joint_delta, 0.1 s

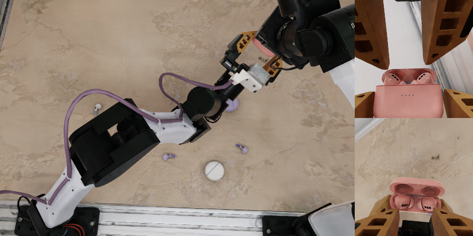R joints 26 95 107 -73 14 54, 366 -172 280, 54 -2 -84, -46 -84 -27, 30. L joints -54 132 75 82 -11 24, 376 -161 237, 67 -61 42, -52 -79 -32, 60. Camera 18 16 802, 31 0 -95, 4 -100 1

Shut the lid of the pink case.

R407556584394328466499 L503477397490581471494
